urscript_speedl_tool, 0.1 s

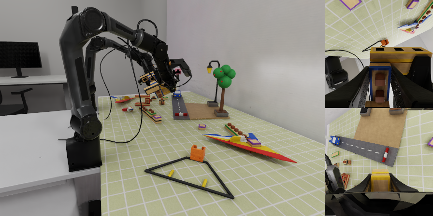R 44 143 825, 29 75 59, 30 52 -80, 31. L -28 142 839, 30 51 -80, 91 -40 8, 31. Camera 319, 0 28 96, 100 -1 0

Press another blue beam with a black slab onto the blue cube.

speedl(in_tool([0.017, -0.023, -0.010, 0.08, 0.08, 0.02]), a=5) # right
rq_move(255) # right
speedl(in_tool([0.000, 0.000, 0.000, 0.00, 0.00, 0.00]), a=5) # left
rq_move(255) # left
